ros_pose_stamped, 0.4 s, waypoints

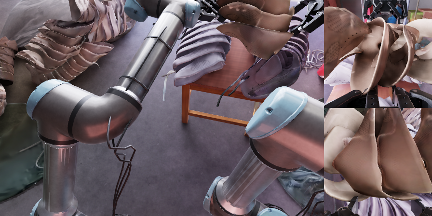R 577 -412 618, 14 46 -88, 96 -28 0, 88. L 657 -208 600, -24 -81 -54, -96 29 0, 23. Camera 5 -4 1206, 47 3 -88, -6 -100 -7
right_pose: {position: {x: 0.5768, y: -0.4121, z: 0.6180}, orientation: {x: -0.776, y: -0.581, z: -0.197, w: 0.147}}
right_gripper: {position: 0.0876}
left_pose: {position: {x: 0.6571, y: -0.2082, z: 0.5998}, orientation: {x: 0.524, y: -0.704, z: 0.286, w: 0.385}}
left_gripper: {position: 0.0226}

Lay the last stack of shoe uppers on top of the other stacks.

right_pose: {position: {x: 0.5398, y: -0.4458, z: 0.6464}, orientation: {x: -0.776, y: -0.581, z: -0.197, w: 0.147}}
right_gripper: {position: 0.0874}
left_pose: {position: {x: 0.6485, y: -0.1499, z: 0.6152}, orientation: {x: 0.525, y: -0.703, z: 0.286, w: 0.385}}
left_gripper: {position: 0.0216}
